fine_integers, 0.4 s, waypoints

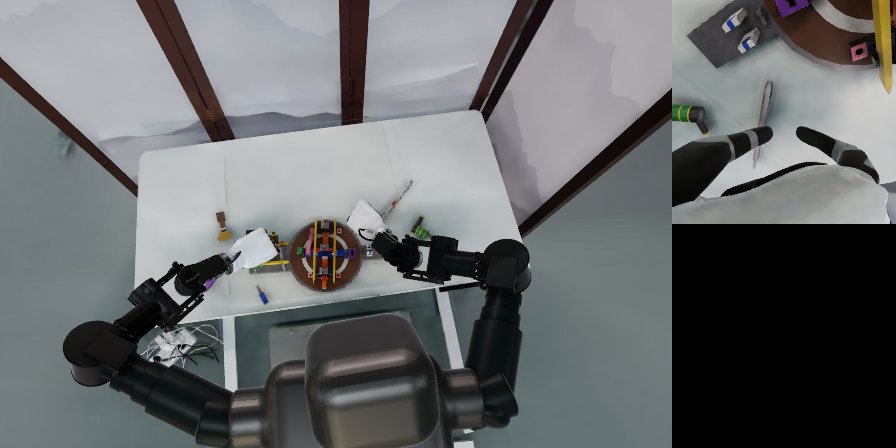R 471 -81 115, 28 -21 -94, 51 86 -4, 18, tips -29 133 182, -35 168 191, -34 130 137, -57 133 135, -75 133 133. L 373 183 174, -1 -15 -99, 29 -95 14, 20, tips 46 131 180, 53 167 189, 48 129 136, 70 130 131, 89 132 128. Camera 40 19 1244, 36 -2 -93, -8 -100 -2
47090,-8118,11467,7318,27051,-1898,1811,-2926,13337,18218,-3489,16828,19081,-3436,13029,13714,-5705,13260,13540,-7538,13263,13332,37278,18337,17441,29624,4428,-519,1984,4641,13089,18043,5324,16688,18877,4791,12907,13563,6956,13015,13108,8860,13211,12809

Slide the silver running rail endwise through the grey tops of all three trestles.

48351,-9879,10622,7849,26604,-1971,1680,-2919,13358,18207,-3484,16801,19073,-3436,13029,13714,-5705,13260,13540,-7538,13263,13332,37254,18325,17431,29632,4426,-502,2306,4619,13156,18008,5306,16607,18855,4791,12907,13563,6949,13018,13090,8860,13211,12809
